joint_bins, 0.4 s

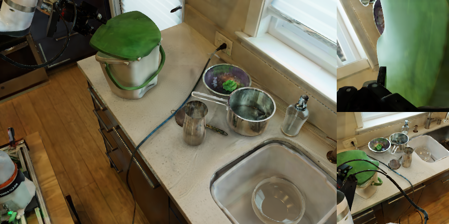R joints -13 -19 53 -126 -54 121 25, 510 241 279, 70 -51 -50, -27 45 -85, 75. Camera 236 -734 907, 33 58 -74, 87 -50 -1

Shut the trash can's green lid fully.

122 137 139 121 113 126 146 254
